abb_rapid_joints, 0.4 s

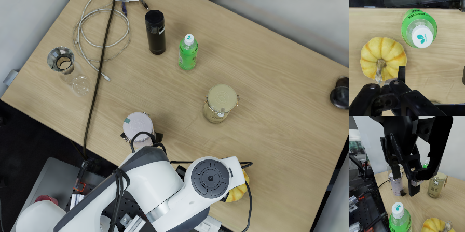R joints -24 -34 -21 -160 -13 129 -28, 251 -240 265, 2 0 -100, 13 99 0, 69. Camera 181 -193 1230, 23 8 -97, 35 -94 0
MoveAbsJ [-24.1,-34.2,-20.9,-160.2,-12.5,128.9,-27.7], vmax, fine, tool0;
g_MoveTo 68.8;

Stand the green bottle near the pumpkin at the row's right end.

MoveAbsJ [-26.1,-35.5,-22.1,-162.2,-14.8,128.8,-29.8], vmax, fine, tool0;
g_MoveTo 68.6;
